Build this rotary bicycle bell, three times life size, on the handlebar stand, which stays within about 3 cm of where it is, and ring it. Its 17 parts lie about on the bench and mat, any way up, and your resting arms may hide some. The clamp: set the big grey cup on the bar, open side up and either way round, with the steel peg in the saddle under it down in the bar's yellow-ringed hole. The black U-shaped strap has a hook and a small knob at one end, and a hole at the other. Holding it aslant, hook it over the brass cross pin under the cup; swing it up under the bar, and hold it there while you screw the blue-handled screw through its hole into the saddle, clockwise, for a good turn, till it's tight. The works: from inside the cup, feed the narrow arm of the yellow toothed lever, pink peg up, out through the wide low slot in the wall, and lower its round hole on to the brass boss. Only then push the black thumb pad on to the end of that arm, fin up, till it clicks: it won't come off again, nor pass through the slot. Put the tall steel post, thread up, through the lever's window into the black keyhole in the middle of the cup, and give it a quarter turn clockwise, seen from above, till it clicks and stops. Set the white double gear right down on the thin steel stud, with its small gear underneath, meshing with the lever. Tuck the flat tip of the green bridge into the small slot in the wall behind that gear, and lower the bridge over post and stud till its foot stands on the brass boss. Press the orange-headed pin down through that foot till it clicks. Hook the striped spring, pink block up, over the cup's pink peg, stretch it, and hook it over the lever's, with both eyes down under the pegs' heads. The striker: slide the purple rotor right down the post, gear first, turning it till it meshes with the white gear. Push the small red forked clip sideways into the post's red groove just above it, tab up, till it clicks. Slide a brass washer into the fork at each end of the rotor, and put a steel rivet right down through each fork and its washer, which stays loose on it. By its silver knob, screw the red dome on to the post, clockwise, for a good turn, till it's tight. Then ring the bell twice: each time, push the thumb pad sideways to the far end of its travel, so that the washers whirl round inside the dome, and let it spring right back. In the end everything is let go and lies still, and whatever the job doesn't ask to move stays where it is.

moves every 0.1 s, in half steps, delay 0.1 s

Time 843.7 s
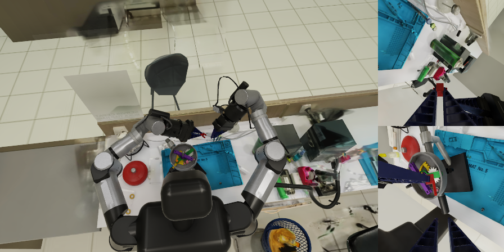C560 R525751372452585480580553530016e578705333 L511755383577561518540432561011e410715325

R530514455503506461500e522484481
R532512461505506465500e520484485
R529510469504508469500e516486487
R523508477505506475500e512490489
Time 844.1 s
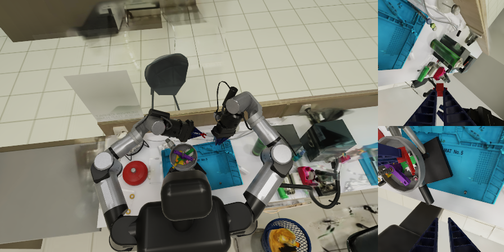C560 R532754364476596484593527524016e582702329 L511755383577561518540432561011e410715325

R515506486505502486500e507494493
R506502495e505498496
hold
hold
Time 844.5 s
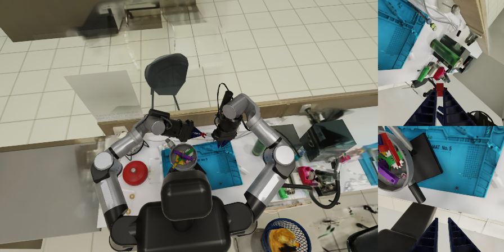C560 R533754363480597486594523524016e583701328 L511755383577561518540432561011e410715325

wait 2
R504514501501502496500e503504499
R514550500501506488500e507516500
R527596496504508481500e516534499
R539634485505508475500e523550494
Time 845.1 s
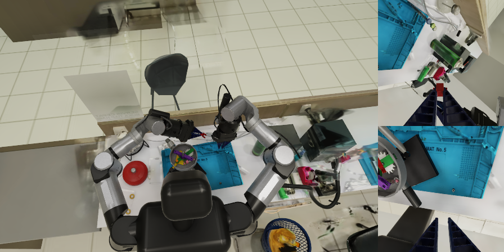C560 R536764364487599489597515520016e585705328 L511755383577561518540432561011e410715325

R542654471506506473500e527558489
R537662453507502476500e527562485
R525658435507496483500e529564479
R510642417507494493500e531560473
